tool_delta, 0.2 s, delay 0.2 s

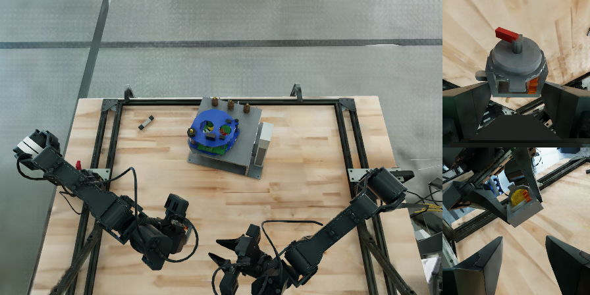R -20 830 101, -88 29 37, 46 32 83, 37. L -109 852 146, 58 81 6, 39 -34 86, 54. Camera 1023, -1 90 43, 100 1 0

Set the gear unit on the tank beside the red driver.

R611530501490533556499 L460597438452471463459
